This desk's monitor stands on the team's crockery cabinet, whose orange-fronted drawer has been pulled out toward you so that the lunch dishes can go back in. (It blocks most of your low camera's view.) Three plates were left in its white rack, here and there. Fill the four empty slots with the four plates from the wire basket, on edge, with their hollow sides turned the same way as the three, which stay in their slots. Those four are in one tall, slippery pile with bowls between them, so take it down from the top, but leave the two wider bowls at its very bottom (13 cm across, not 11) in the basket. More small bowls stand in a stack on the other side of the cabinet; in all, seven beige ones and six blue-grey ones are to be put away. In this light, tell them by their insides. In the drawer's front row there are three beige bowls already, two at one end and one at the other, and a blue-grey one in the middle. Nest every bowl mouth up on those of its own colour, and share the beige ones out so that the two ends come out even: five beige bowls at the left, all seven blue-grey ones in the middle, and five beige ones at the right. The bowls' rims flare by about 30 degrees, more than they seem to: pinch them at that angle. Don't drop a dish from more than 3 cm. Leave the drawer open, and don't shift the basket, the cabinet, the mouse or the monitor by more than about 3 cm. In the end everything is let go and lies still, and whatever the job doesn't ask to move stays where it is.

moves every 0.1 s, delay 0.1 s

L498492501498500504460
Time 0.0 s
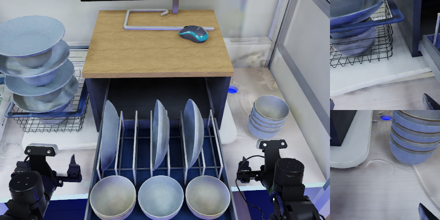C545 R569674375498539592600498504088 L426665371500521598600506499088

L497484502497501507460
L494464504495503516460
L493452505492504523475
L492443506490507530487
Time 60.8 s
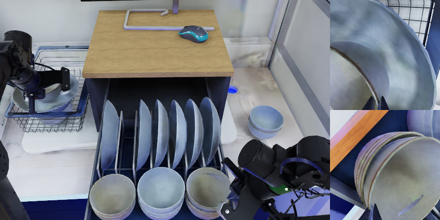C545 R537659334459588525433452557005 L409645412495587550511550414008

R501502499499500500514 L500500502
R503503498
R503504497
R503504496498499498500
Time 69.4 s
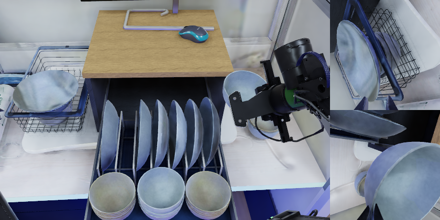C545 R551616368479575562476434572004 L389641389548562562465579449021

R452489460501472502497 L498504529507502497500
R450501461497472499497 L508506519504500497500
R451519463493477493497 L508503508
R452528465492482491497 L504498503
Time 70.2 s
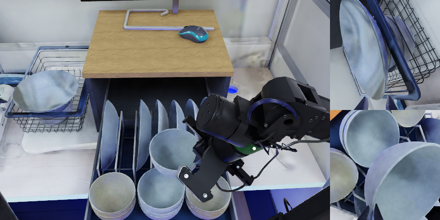C545 R514629337460587530430450551004 L387644400551555566467583456021

R481523490 L502498499
R492517498502502502497
R498506503502502502497
R500499504502502502497
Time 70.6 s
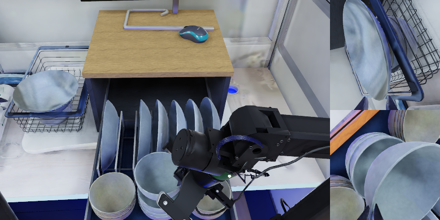C545 R508640332462588528429453552004 L388643400552554566467584457021

R500496503502501502497
R501496502
R501497503
R501497503
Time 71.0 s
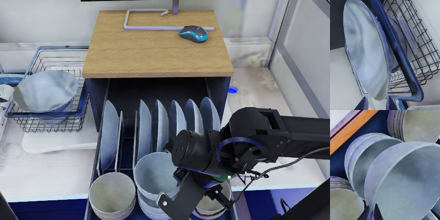C545 R507640332461588528429452552004 L388643400552554566468584457021

R501497502
R501498502
hold
hold
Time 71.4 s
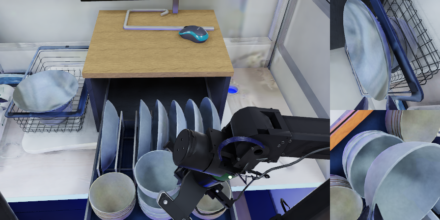C545 R507639332460587529430451552004 L388643400552554566468584457021

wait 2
R500509500499502500497 L501506505500502500500
R501519500498504499497 L503512509500503500500
R500528499498504499497 L507519515501505501500
R499530499498504500497 L510522519502506501500
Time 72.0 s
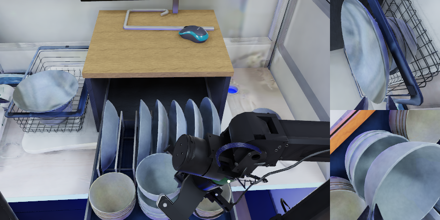C545 R508644332462588530431452553004 L388646401554554565467584457021

R498523500499503501497 L510519518501504501500
R498516500 L510514515
R498508500499500502519 L508510512
R499503500500500501519 L506509510
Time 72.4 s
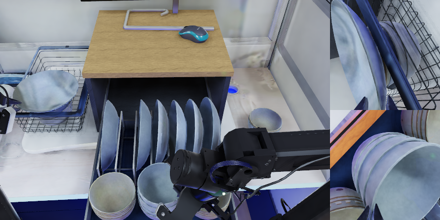C545 R508652332463588530432452556006 L393652407557553563465585460021

R500502499499500500513 L502506506500500501479
R502505498 L499504503500500501479
R502505498 L498503502500500501491
R502505497 L499501502
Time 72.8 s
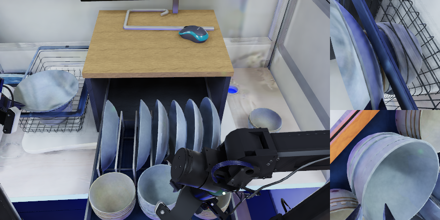C545 R507651333461587531434450556022 L394654409557553563465585460004

R502505497 L499501502
R501503498 L499501502
R504495496 L499501502
R507487495
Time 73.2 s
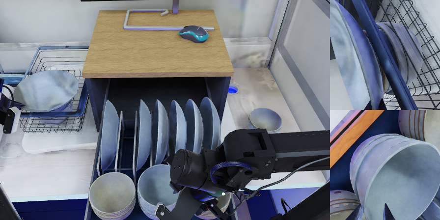C545 R508652332463588530433452557022 L394654409557553563465585460004

R517480500499502499500
R526478506499504499500
R541486519497509499500 L501492499
R551494529495514498500 L502483499
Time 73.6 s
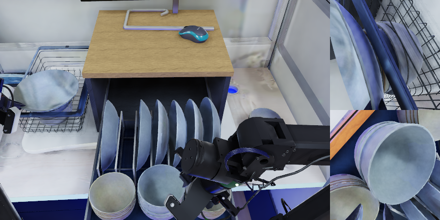C545 R516644335464588530437453562022 L394654409557553563465585460004

R556503536495517498500 L509470490493494496497
R555510537496519498500 L516458482489489490497
R553513537498520499500 L524449476484483482497
R550514538499521500500 L530446476482479476497
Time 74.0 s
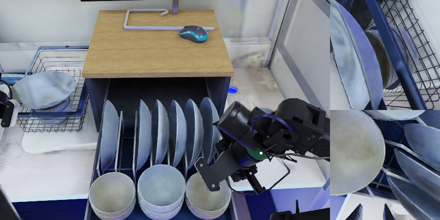C545 R536646350474590535456457579022 L395647404551561561472579445004

R548514540501520501500 L532450474480476475497
R547514542503519501500 L532453473479475475497
R546515544504518501500 L535455472479474476497
R545516546504517500500 L537456471479474477497
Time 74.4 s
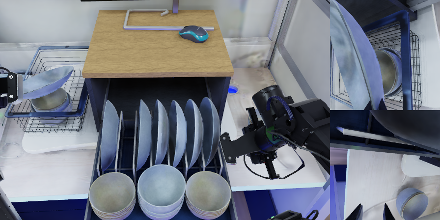C545 R558653368488590543487456589022 L407630394547565559517559421004

R544518548504516499500 L540456471480473478497
R544519550505516498500 L540457472481473479497
R542521551505514497500 L540458473481472480497
R542523551505513496500 L539458474482471480497
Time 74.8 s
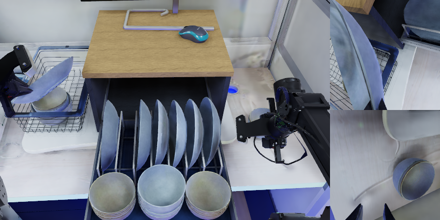C545 R573660384499589546505454589022 L419617384543570557551533421004

R535522544504509496500 L537459475483470478497
R529520537504506497500 L536459477484469477497
R517515526503503498500 L535458479486470475497
R508512518503501498500 L533457481489471473497
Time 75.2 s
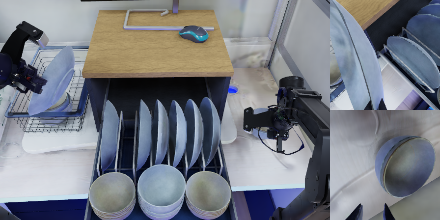C545 R585670399507588547514452587022 L434603375541573555581500441004

R502505510 L533455482492474470497
R501501504 L534452481496477468497
L537453481500486469497
L538454481505493471497
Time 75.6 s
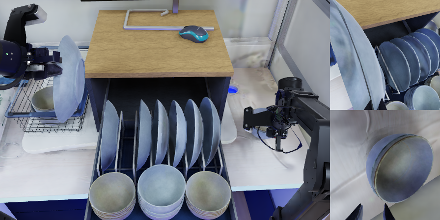C545 R586673402508587549514450586022 L450588364551563559586461468004

L538471486505498479497
L537487490503500486497
L532508499502499494497
L527518506504497499497
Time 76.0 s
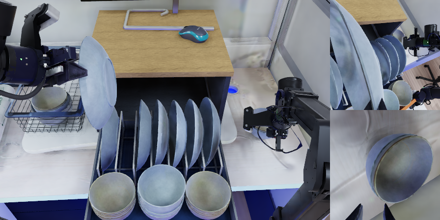C545 R586673402508587549514450586022 L464586357562556555578448465004

L521521512506496502497
L518520516507495503497
L513512516507496502497
L509503514507496500497
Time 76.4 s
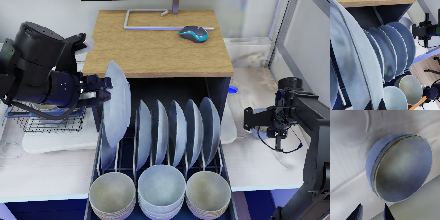C545 R586673402509587549513450586022 L472601358556563553583456465004

L505492511507496497497
L503488510507497496497
L501486509507497496497
L500486509507497496497
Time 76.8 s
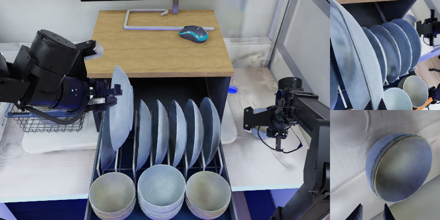C545 R586673402509587549513450586022 L474604359555564554584458465004

L500486509506496496497
L500485509506496496497
L500488507505497496497
L500492504503499497497
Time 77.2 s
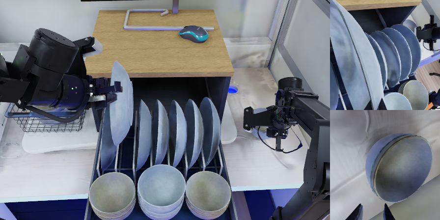C545 R586673402509587549513450586022 L474602360554561558584458465004

L500496501
hold
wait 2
R500506504 L498508503
R501512508 L497517506500500498497
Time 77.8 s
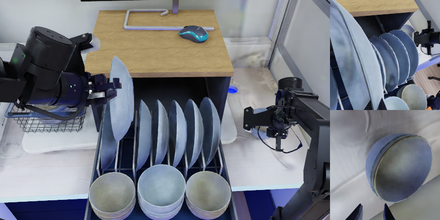C545 R586673402509587549513450586022 L474601361555559559583457465004

R502519512501500501500 L496531509500499497497
R502522513 L498540511500500495497
R501518512 L499541511501501494497
R501512510 L500537509502501493497
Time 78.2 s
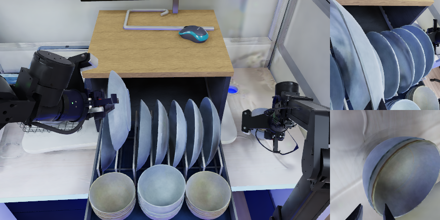C545 R587680407509586550513450585022 L470618365555559560583454468004

R500508507501500501487 L498531505502502491497
R499507504501500501487 L496528503502502490497
R499504502500500501493 L498526501502502492497
R499502501 L500525501502502495497
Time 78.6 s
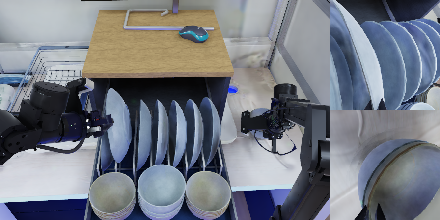C545 R587682408509586550513449585008 L468632366560553560579448468004

R499501501500500501492 L504520501501502499497
R499501501500500501493 L507515500501501503497
R498500501 L507510501501500505497
R498500501 L507509501500500505497
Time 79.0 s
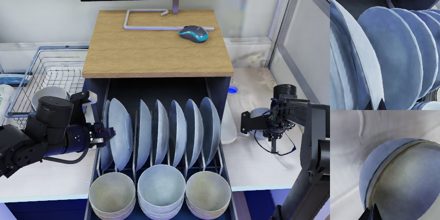C545 R587683408509586550513449585003 L469638367559554560580450467004

R498494501 L504504501500501502515
R498488501 L502502499500501501515
R497474499 L501504497498501501511
R496461499 L498511495495501503500
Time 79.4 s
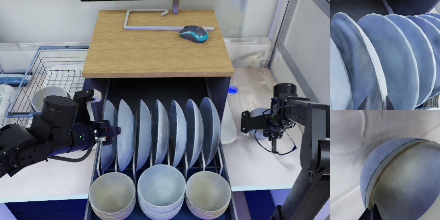C545 R587681407508587548514451586003 L471636368559551563580452465017

R495455495 L493508489495501503500
R493457490502499500499 L488503483495501503500
R487460476501496500499 L479493480497502505500
R482460467500493500499 L473487479498503507500
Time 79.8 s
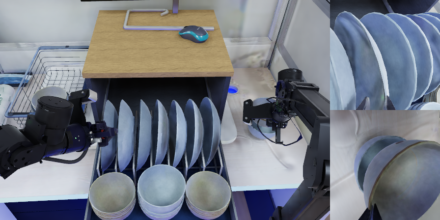C545 R585666404508586550513450585003 L468634365558552563580452465017

R477462459500490500499 L463491488502509518500
R476465455499489499499 L456497499505514528500
R476469452499487499499 L454508509507520535500
R476471451499486499499 L456514514506524537500
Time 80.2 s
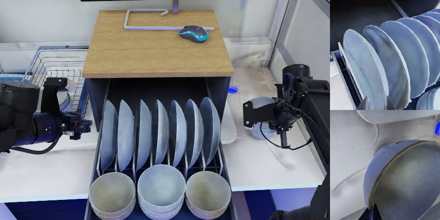C545 R576651386501587550500450587003 L450626366548560564586481453017

R475473451499485499499 L459517518506529535500
R475474451499484499499 L461517520505532532500
R474476450500482499499 L463517520505536529500
R474477450500480499499 L464515521505538526500
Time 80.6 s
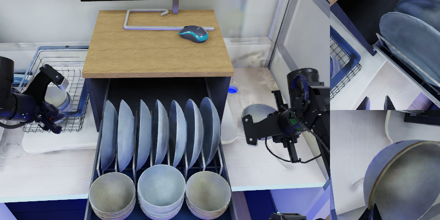C545 R567641367492587549482450585003 L432630378537574556566521428017

R474479452500477499499 L466515521505539523500
R474481454500474499499 L467515521505540521500
R475485459500471500499 L469515521505541518500
R476488463501469500499 L469515521506541517500
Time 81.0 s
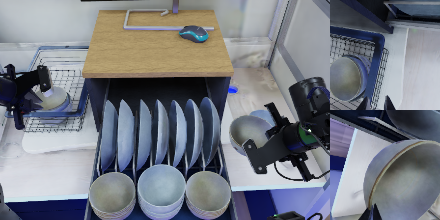C545 R558634351479586546458450576002 L417633388535581547524541412017

R473494470500468501499 L470516522507540515500
R472498475500469503499 L471516522507540514500
R469507483500475502499 L472519524507539513500
R465514488500480501499 L474522525507538512500
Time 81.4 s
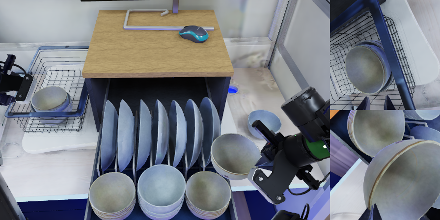C545 R548633338460586531430450551002 L402638401535585540469550419017

R469518495500492501499 L480525523505530509500
R475519498501501501499 L485527520503522506500
R486516501501504502499 L498524510499512501500
R494512504501505502499 L507521502497505498500
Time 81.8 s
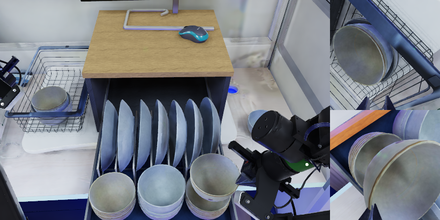C545 R538642333457588522422452541002 L391648413535587536435550442017

R497505505502503502499 L510513496496501497500
R497500504502502502499 L508507494496500496500
R497497504502502502499 L506502492496499496500
R497497504502502502499 L506501490495499496500
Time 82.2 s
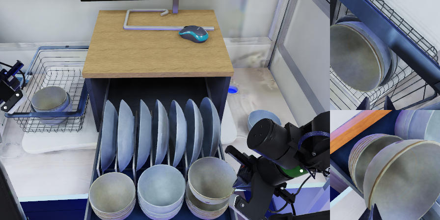C545 R538643333457588523423452542003 L392651414535587536434550444017

R497498504 L507501490495499496500
R497498503 L507502490495499496500
R498498502 L506501492496499496500
R500499502 L504500495498500497500
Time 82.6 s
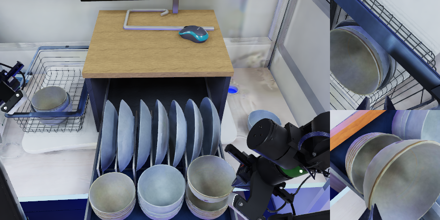C545 R537643334457587524424450543003 L393651413536587534435549442017

L503499498
hold
hold
hold
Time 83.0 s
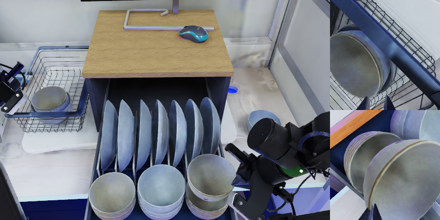C545 R537643334456586525425450543003 L394651412538587533436550441017

hold
R499506499499501500499 L503506503
R500512499499503500499 L506512506
R500521500498506499499 L508517508502499500500
R500527501498508500499 L509519510
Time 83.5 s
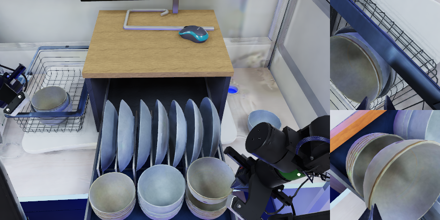C545 R537646334457587525425451544003 L395654413538587532436550441017

R500525502499507500499 L507515510
R500519502500505501499 L505511508
R499513502500503501499 L503508505501500501491
R499510501 L502506504501500501491
